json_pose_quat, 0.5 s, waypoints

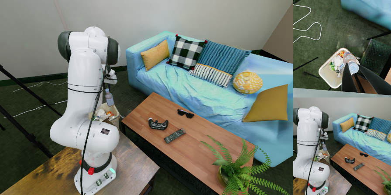R 377 479 118, 0 0 -100, 44 -90 0, 32. Camera -40 -334 873, 54 47 -70, 67 -75 2
{"arm": {"position": [0.377, 0.479, 0.118], "rotation": [0.001, 0.974, 0.226, -0.002], "gripper": 0.032}}

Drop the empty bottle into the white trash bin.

{"arm": {"position": [0.358, 0.507, 0.086], "gripper": 0.000}}
